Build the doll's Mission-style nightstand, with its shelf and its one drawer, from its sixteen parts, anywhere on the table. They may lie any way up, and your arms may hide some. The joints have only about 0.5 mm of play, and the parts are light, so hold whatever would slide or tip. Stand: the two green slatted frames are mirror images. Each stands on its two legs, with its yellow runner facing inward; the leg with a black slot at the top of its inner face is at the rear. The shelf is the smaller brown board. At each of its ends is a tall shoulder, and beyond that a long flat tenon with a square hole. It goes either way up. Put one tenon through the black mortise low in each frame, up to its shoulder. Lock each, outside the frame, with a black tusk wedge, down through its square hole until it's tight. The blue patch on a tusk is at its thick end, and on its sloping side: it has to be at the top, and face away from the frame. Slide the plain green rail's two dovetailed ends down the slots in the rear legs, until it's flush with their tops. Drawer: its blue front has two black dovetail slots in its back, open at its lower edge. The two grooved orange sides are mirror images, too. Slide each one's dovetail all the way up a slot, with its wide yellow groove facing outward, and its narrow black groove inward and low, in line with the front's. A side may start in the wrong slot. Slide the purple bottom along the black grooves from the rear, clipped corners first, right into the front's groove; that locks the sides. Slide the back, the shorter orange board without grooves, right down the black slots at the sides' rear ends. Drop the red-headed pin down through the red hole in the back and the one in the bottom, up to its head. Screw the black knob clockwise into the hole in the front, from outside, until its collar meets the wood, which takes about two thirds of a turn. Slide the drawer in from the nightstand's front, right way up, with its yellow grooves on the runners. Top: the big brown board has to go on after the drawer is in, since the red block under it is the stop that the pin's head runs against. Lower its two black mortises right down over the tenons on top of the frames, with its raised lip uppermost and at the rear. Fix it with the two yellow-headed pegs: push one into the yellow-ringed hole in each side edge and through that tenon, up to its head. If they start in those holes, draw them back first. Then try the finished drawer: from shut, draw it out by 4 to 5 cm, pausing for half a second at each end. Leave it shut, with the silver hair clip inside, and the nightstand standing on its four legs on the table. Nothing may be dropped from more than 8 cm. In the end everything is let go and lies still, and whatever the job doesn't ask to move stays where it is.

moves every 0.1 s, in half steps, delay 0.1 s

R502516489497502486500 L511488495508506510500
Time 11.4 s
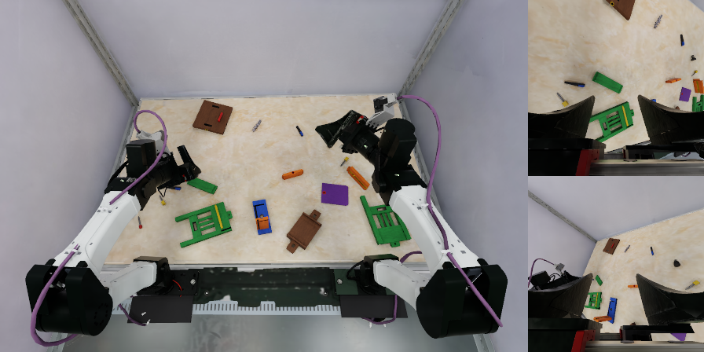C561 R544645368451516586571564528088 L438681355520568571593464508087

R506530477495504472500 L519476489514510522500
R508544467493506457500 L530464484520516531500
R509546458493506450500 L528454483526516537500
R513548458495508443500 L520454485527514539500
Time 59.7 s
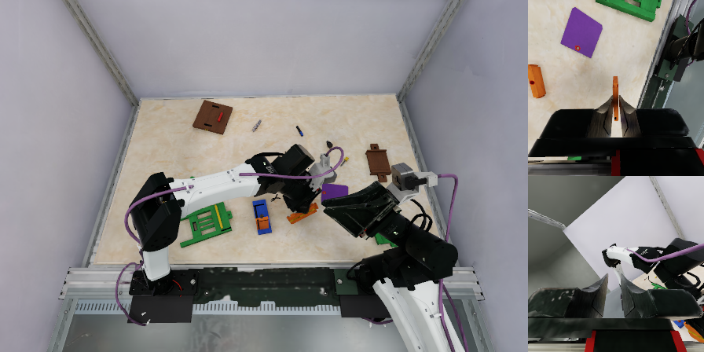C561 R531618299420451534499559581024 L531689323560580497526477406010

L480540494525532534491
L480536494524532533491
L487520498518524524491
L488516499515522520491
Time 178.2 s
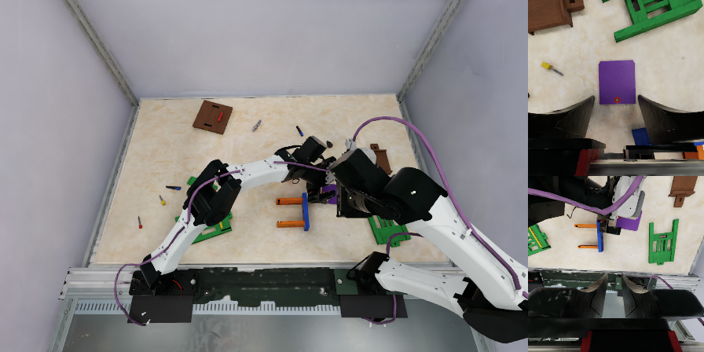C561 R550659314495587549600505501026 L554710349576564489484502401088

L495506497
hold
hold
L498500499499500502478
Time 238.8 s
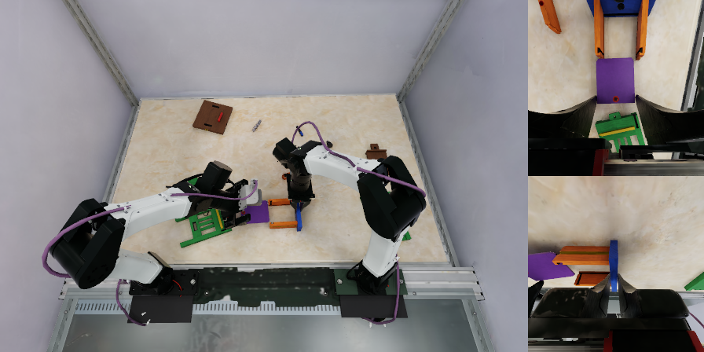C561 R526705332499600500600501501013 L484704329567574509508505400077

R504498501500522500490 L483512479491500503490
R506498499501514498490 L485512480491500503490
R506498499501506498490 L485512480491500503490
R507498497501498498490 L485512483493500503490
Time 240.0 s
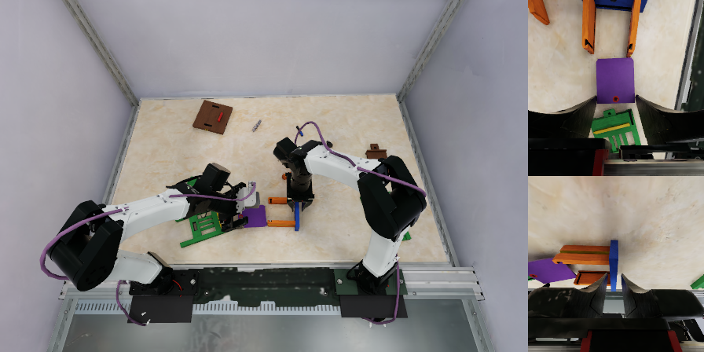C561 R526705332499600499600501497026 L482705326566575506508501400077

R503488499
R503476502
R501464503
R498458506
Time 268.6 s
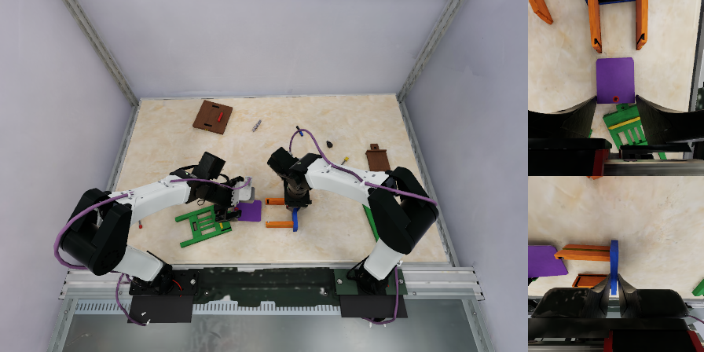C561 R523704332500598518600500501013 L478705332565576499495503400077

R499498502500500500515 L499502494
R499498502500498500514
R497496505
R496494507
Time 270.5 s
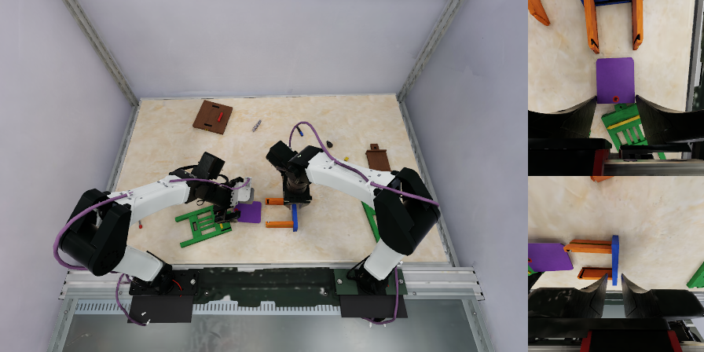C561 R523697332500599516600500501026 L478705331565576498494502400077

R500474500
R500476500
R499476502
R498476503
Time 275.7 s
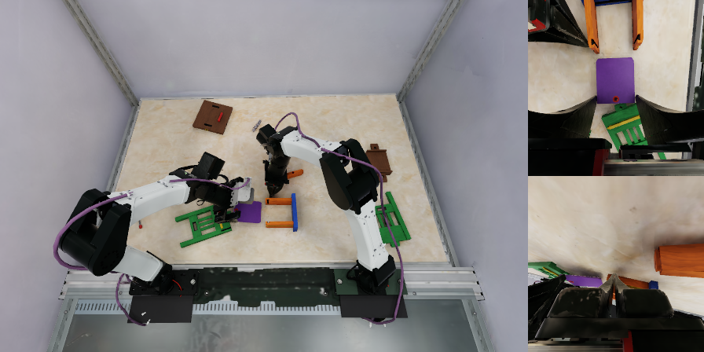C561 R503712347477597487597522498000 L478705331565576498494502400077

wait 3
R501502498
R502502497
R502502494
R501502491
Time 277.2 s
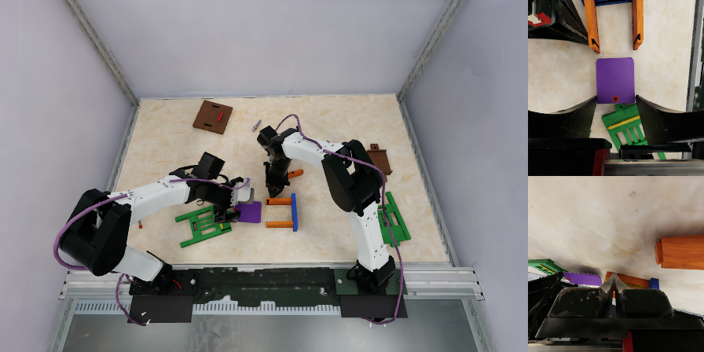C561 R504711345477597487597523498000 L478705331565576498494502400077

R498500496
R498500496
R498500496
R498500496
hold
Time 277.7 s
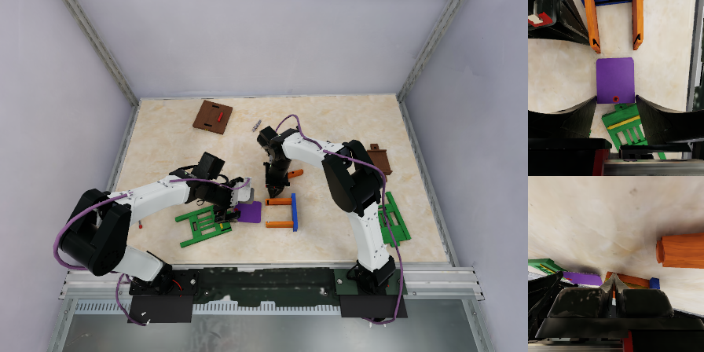C561 R503711344477597487597523498000 L478705331565576498494502400077

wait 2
R503502509498502499500
R504502519
R504486522
R503470524
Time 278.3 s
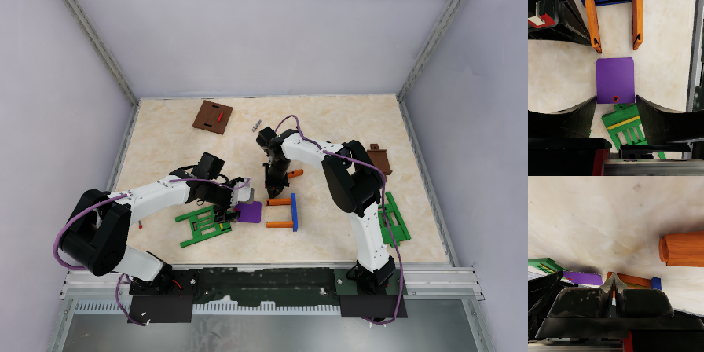C561 R503711344477597487597523498000 L478705331565576498494502400077

R505462521
R508460513
R513458509495500497500
R515454510495500497500
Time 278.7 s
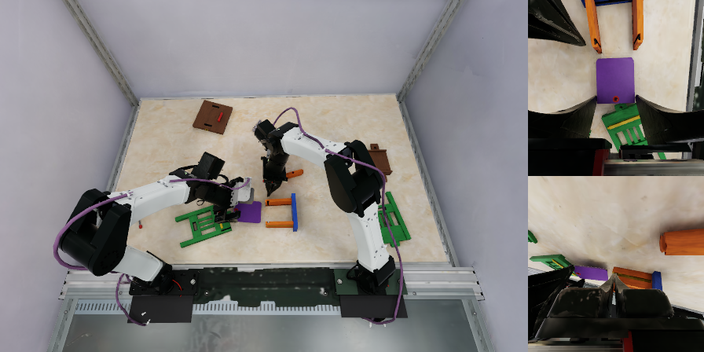C561 R501704347476596488597524498000 L478705331565576498494502400077

R513466509
R512476508
R511488505
R512494503
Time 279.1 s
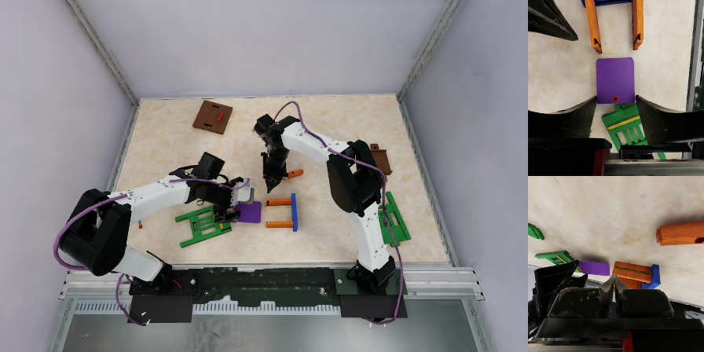C561 R502701347477597487597523497000 L478705331565576498494502400077

R510494507
R507496507
R503498507
hold
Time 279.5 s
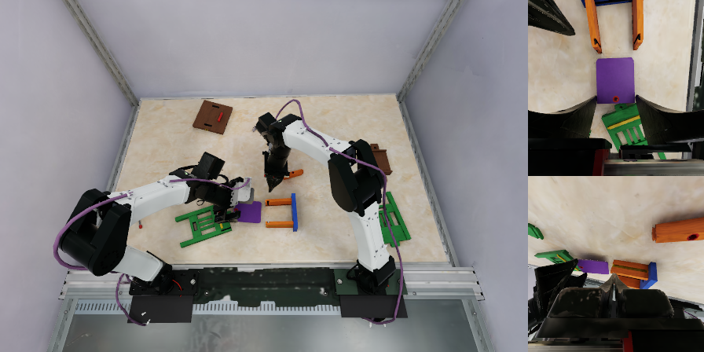C561 R503700348477597487597523497000 L478705331565576498494502400077

R500504500
R501506498
R499508497
R499508497
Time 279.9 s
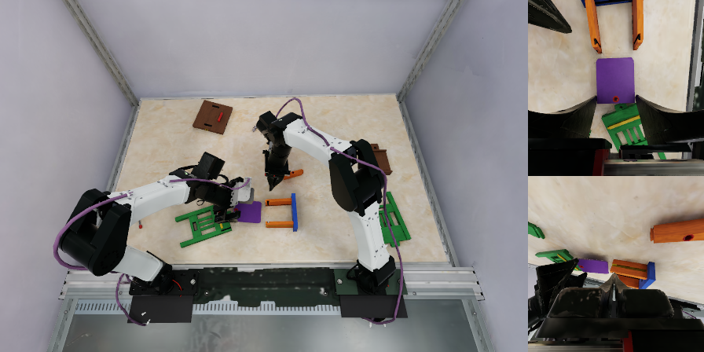C561 R503699348477597487597523498000 L478705331565576498494502400077

R498506499
R500506500
R500506500
R500506500
R503478499500500500540 L511506488500494500490
R506450499500500500540 L522514474501488498490
R518434495512490508540 L520512477501488498490
R528428490522480514523 L521498487504490498490
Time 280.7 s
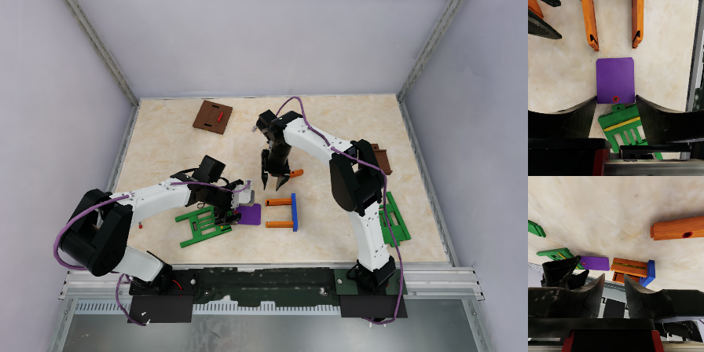C561 R503697349477596487597523498039 L478708329565576499497501400077

R541434479530472520518 L512488503504492498490
R541434482538468526510 L508488506504494498490
R536444490543464529500 L508488503
R528458497545462530500 L506490502
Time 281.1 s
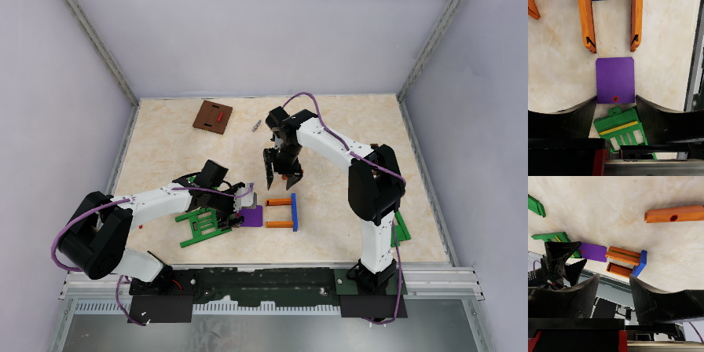C561 R511688344470595495594531514059 L479708328564576501500501400077

R526470498545462530500 L507490500
R524476500545460530500 L507492500
R524476500547460531500 L504496501
R521474502547460534500
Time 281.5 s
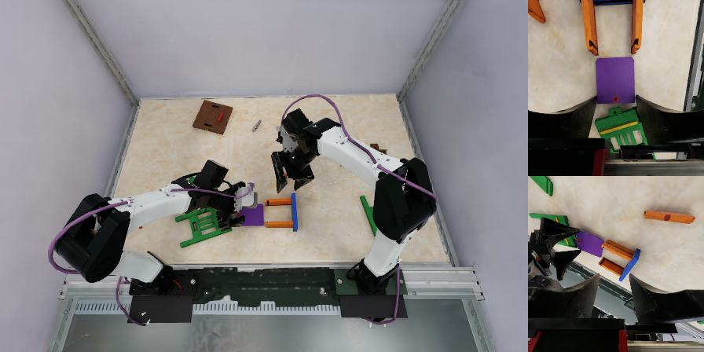C561 R517686341459591503586538534059 L480707328565576502500503400077

R519476501547460534500
R517478499547460534500
R516482498548458532500
R515484496548458532500
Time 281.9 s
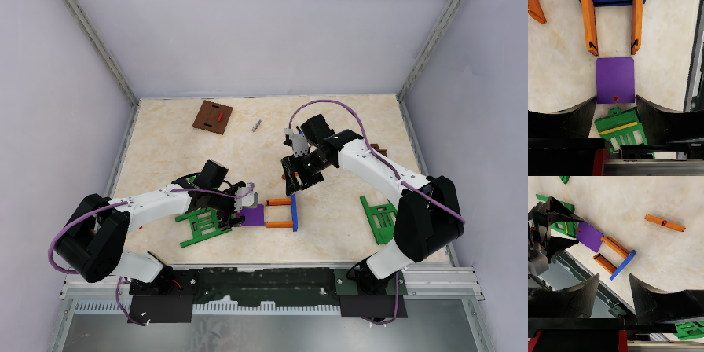C561 R522685339448585509576541551059 L480707329565576503500503400077

R515486496550458533500
R513486494550458533500
R512488496549456535500
R509490494550456533500
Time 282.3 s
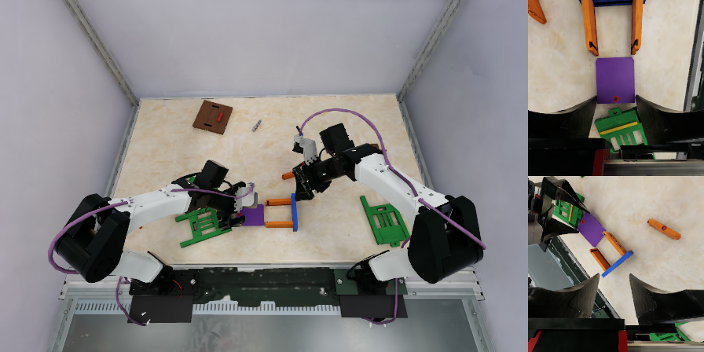C561 R527685337436576513561540569059 L480707329565576503500503400077

R507494493549454535500
R508500488550454533500
R506500487550454533500
R506504484550456533500
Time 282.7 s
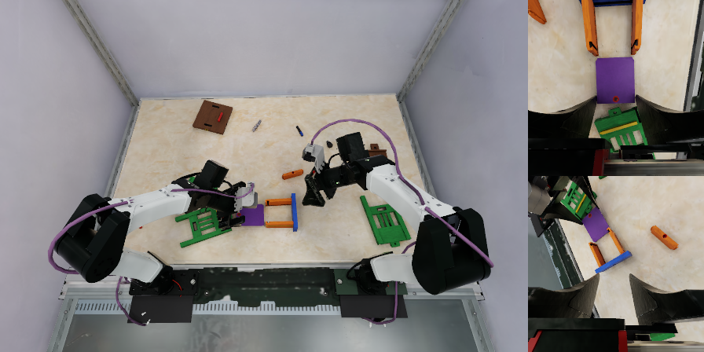C561 R531687335424564512543534584059 L480707329565576503500503400077

R502508482549454535500
R501514481549454535500
R495522482549456535500
R490536479545456533500
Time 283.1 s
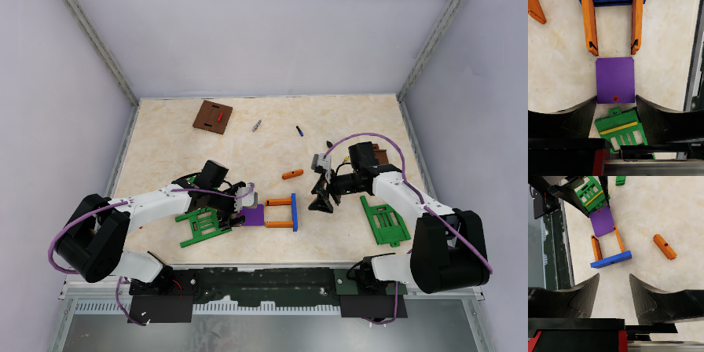C561 R534690333415552509523522595059 L480707329565576503500503400077

R484544477541462532500
R481544482538466530500
R473542487531474526500
R468538493524482518500
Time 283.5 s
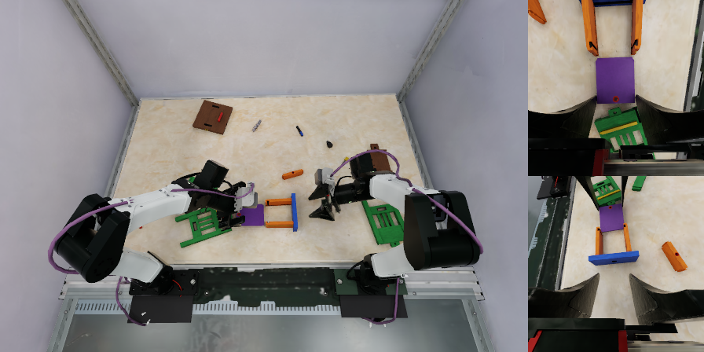C561 R533698330409542501505510599059 L480707329565576503500503400077

R466532497519490515500
R469520499514492512500
R472516498509494511500
R475512498503498509500
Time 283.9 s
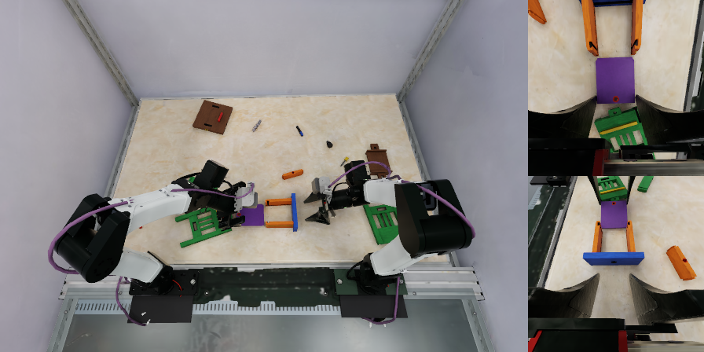C561 R530705330408539500500501600059 L480707329565576503500503400077

R477514492501498510500
R477512487496498509500
R479512491497498508500
R481512489497498508500
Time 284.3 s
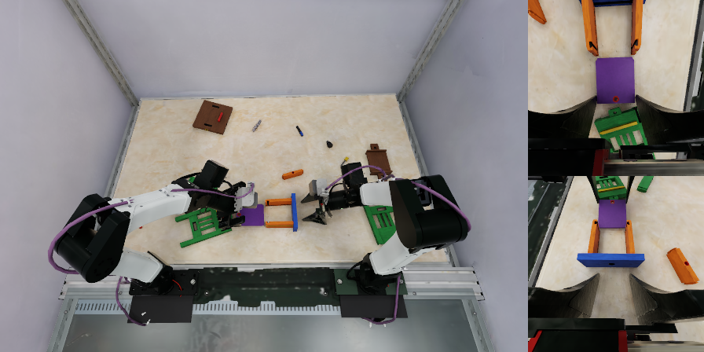C561 R529707331407538500500499600059 L480707329565576503500503400077

R482512488497498508500
R485508487496498507500
R487502487496498507500
R490498486496498507500
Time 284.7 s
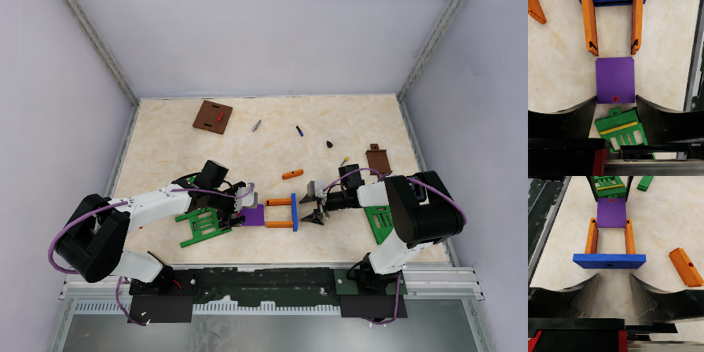C561 R527709331407537501500499600059 L480707329565576503500503400077

R491498484496498507500
R491498482494498506500
R491500482494496506500
R492498483494496506500
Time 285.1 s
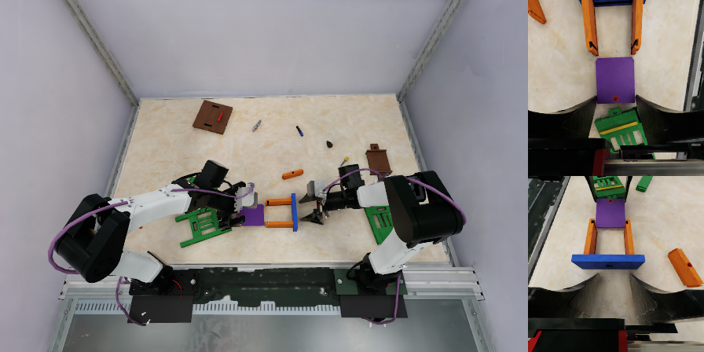C561 R527709331407537501500499600059 L480707329565576503500503400077

R494496491
R496498495
R498500496
hold
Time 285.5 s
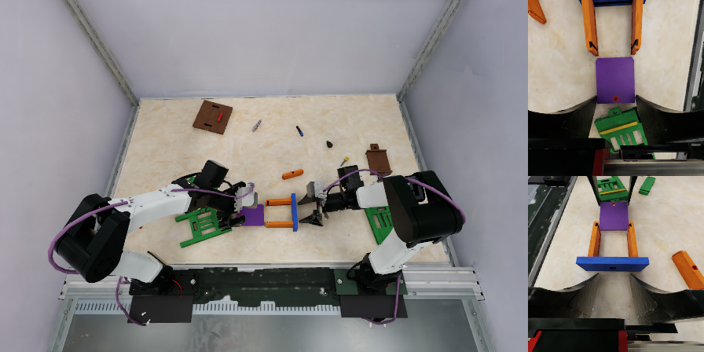C561 R526709330406534499499501600059 L480707329565576503500503400077

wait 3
L503500499498500503490
L504500501497502508490
L504498501498500506490
L503496499498500506490
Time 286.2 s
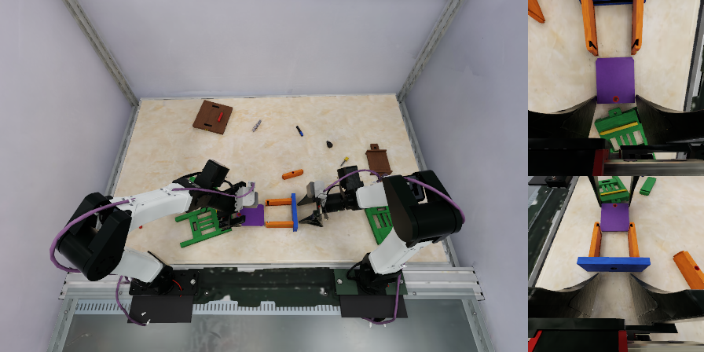C561 R526709329406534499499501600059 L480707329565576502500502400077

L498500496
L496500495
L497500498
hold
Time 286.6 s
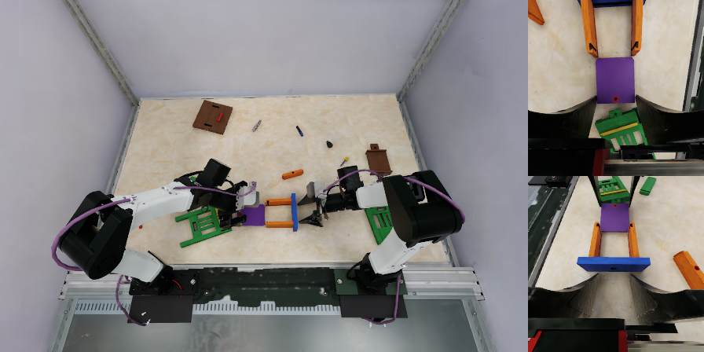C561 R526709329406534499499501600059 L481707329564577501500501400077

hold
hold
hold
hold
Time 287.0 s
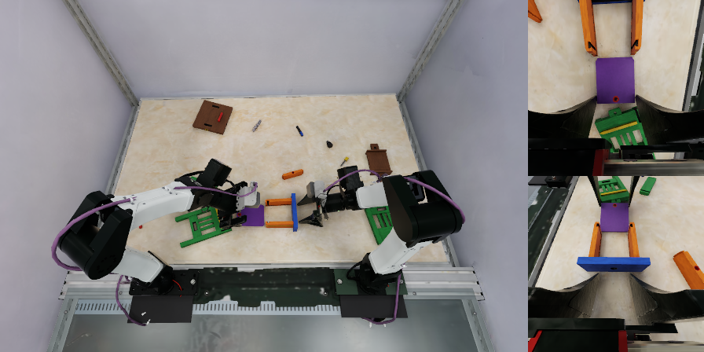C561 R526709329406534499499501600059 L480707329563578501500501400077

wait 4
L503496502
L503496502
L503496502
hold
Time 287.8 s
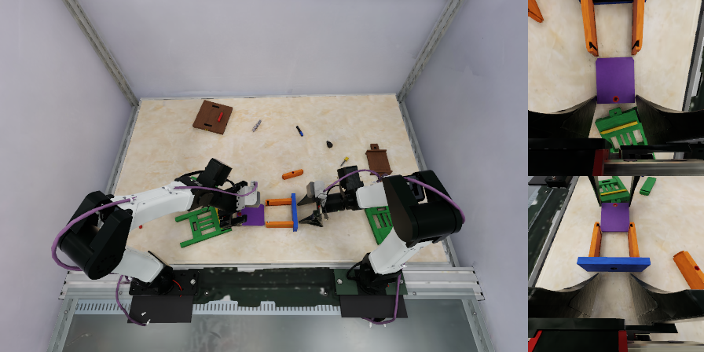C561 R526709329406534499499501600059 L481707329563578501500502400077

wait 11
R497500501
R494500501
R492498502
R491498503
R489500502
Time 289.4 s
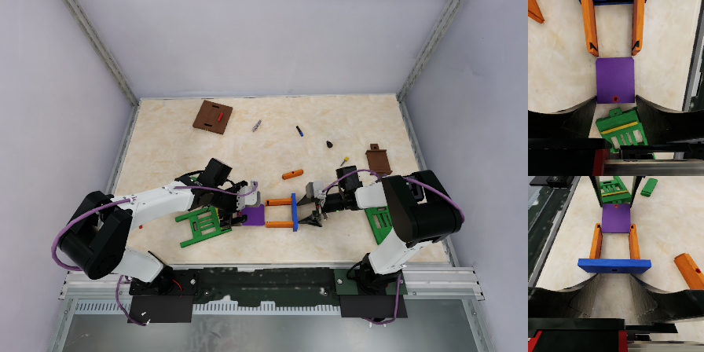C561 R525709329406534497498501600059 L481707329563578501500502400077

R489500502
R488502504
R487502506
R488502507502504497500
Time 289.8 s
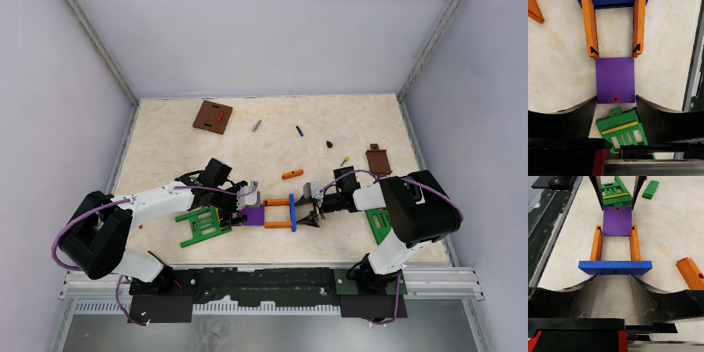C561 R522708329406533497497501600059 L481707329563578501500501400077

R488502507502506497500
R489502505
R491500506
R492496504
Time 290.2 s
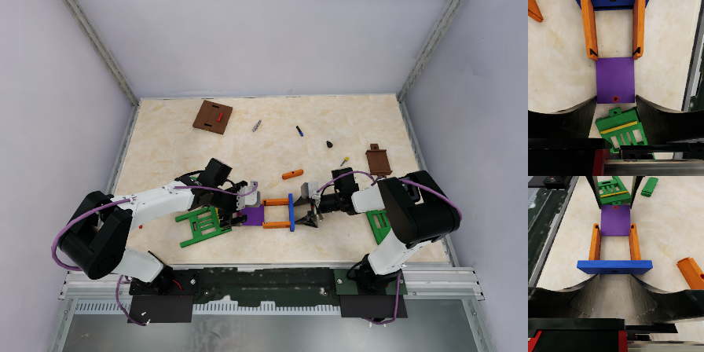C561 R522709329406535499499502600059 L480707329562578501500501400077

R492496504
R493496503
R493496503
R495496504
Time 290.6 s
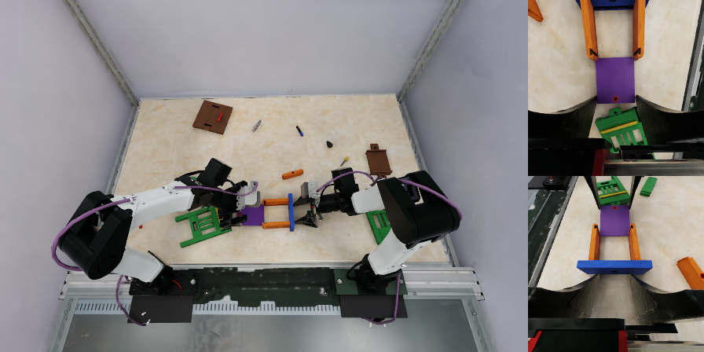C561 R522709329406535499500503600059 L480707329562578501500501400077

R495496504
R495496504
R495496504
R495496504
R495496504
R495496504
R508490503
R522482503
R534464518503500499473
R543448533500502500473
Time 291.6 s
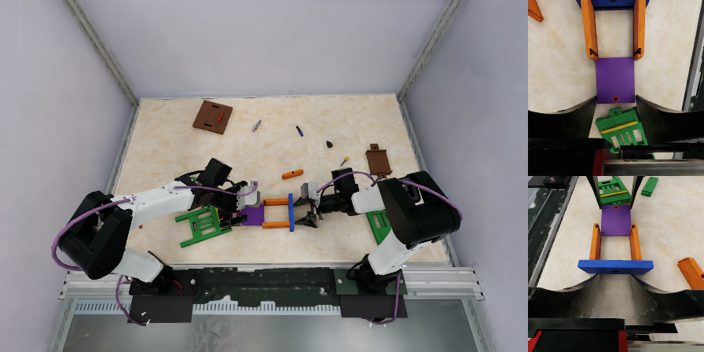C561 R522709328406535498499502600056 L480707329562578502501502400077

R539428546490506493480
R533420537479506488500
R525424517465510481500
R524434507457514474500
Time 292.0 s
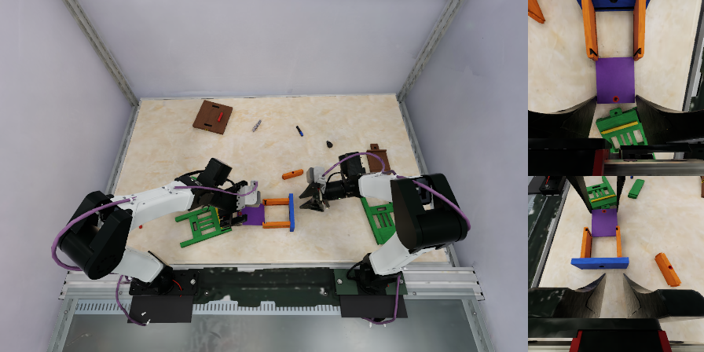C561 R527700337408538501503505600033 L481707329563578502500502400077

R524448500452520468500
R526454498449524465500
R522458496450528464500
R519460496451530462500
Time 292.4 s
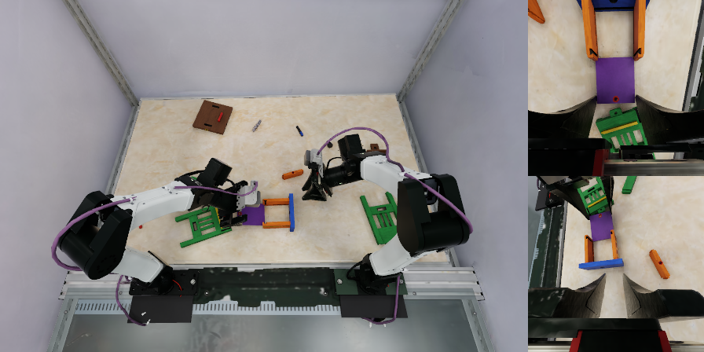C561 R528692340413549499511522597033 L481707329563578502500502400077

R519464496454532462500
R518464498456534461500
R519466501459536461500
R520470499459538461500
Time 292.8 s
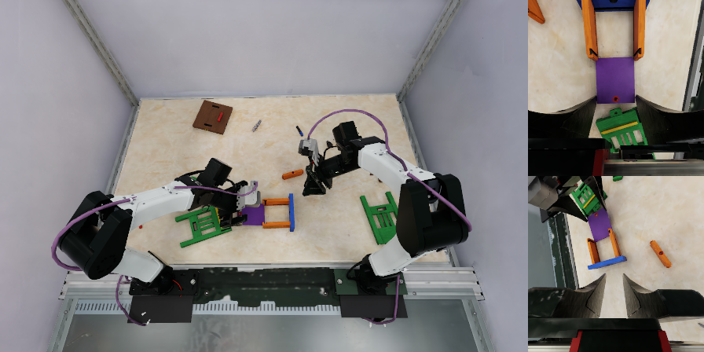C561 R529686341423564498529538588033 L481707329563578502500502400077

R517474499460540459500
R518480498461542457500
R517484497464544457500
R518484498467546456500
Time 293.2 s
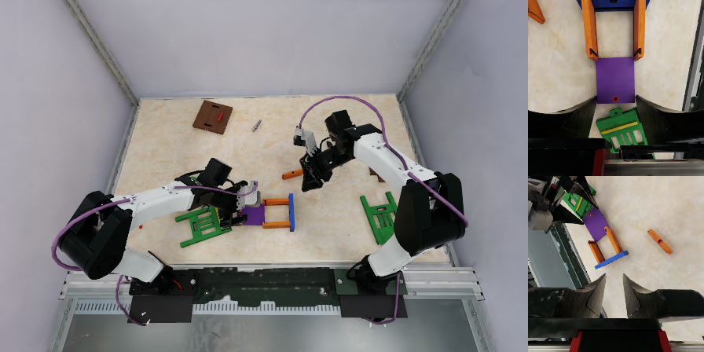C561 R529683342433574498546543578033 L481707329563578502500502400077

R517484499471548457500
R516486501473548458500
R514488500477550458500
R516490498480552458500
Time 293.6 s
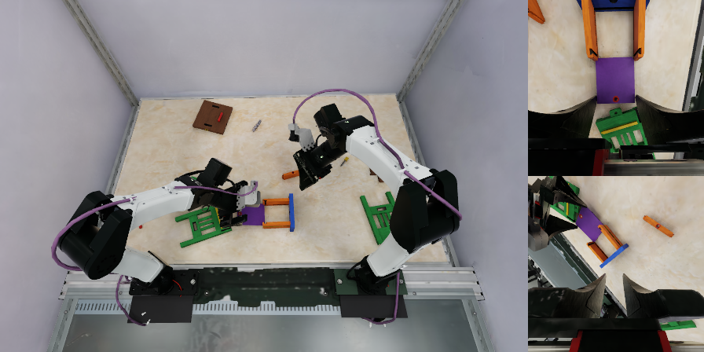C561 R528681342449586499568542560033 L481707329563578502500502400077

R514492497486554457500
R513492499490554457500
R512496501495554458500
R511500502496556459500
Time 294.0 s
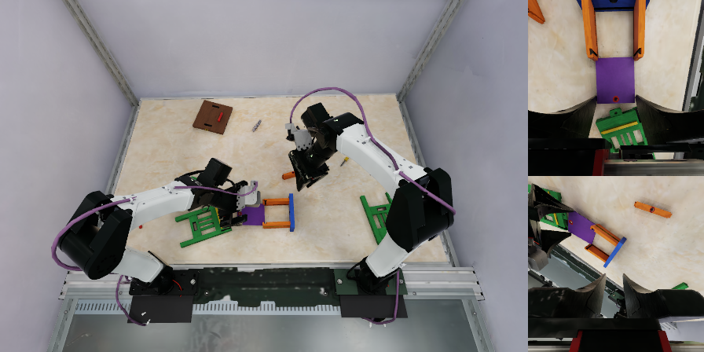C561 R526680340465594502585531542033 L481707329563578502500502400077

R509508501501558460500
R506512499505558460500
R501524496510558463500
R500534493513556466500
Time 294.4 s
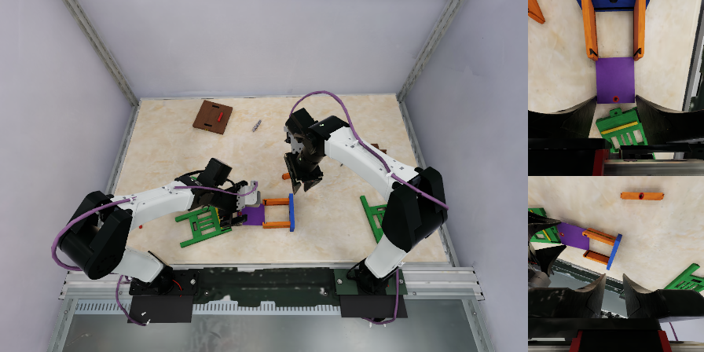C561 R524682338480598506595518525033 L481707329563578502500502400077

R501548491513548470500
R503554495514540476500
R503548502514532483500
R503538509513526487500
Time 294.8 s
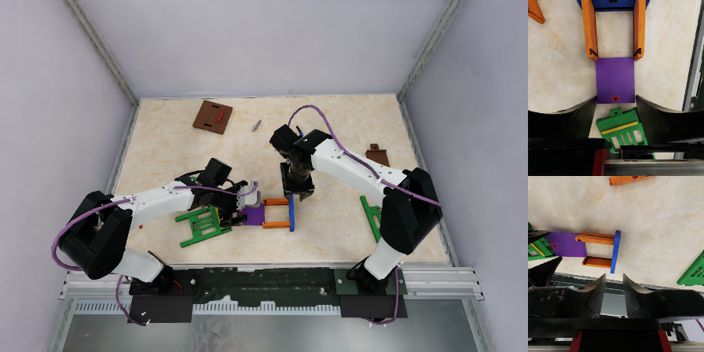C561 R521688333493599511599506509033 L481707329563578502500502400077

R504530512512520489500
R504524512510514492500
R506524509510510492500
R507522507507508493500
